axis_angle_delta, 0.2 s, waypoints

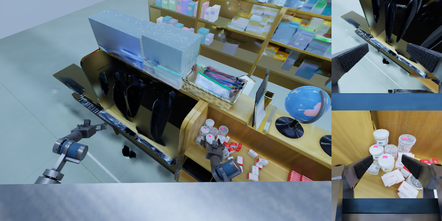R 516 -290 111, 79 -21 -58, -26 -97 -1, 76. L 574 400 213, 73 1 -68, 2 -100 0, 92. Base. Camera 51 -3 1003, 61 0 -79, -1 -100 -1

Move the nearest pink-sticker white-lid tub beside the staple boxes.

right position: 0.8 0.2 -1.1; rotation: -0.46 -0.02 0.89 0.7; gripper: 7.7
left position: 0.0 0.0 0.0; rotation: 0.25 0.63 0.73 0.1
base: 0.0 0.0 0.0
